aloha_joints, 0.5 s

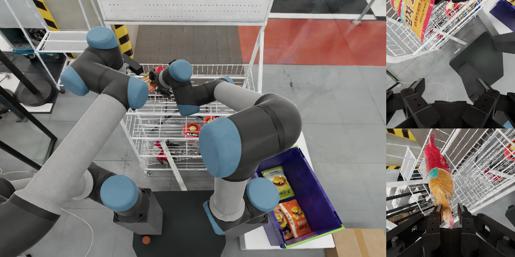R joints -157 -79 118 -163 -75 70, 480 168 203, 41 45 -79, -54 -58 -61, 27. L joints -204 -118 117 -88 -91 17, 321 251 303, -2 0 -100, -66 -75 1, 85. Camera -198 6 1024, 49 -1 -87, 1 -100 2
[-3.559, -2.051, 2.035, -1.541, -1.582, 0.303, 1.00, -2.748, -1.383, 2.055, -2.846, -1.306, 1.229, 0.32]

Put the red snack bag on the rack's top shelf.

[-3.559, -2.051, 2.035, -1.541, -1.582, 0.303, 1.00, -2.772, -1.342, 2.251, -3.253, -1.265, 1.291, 0.31]
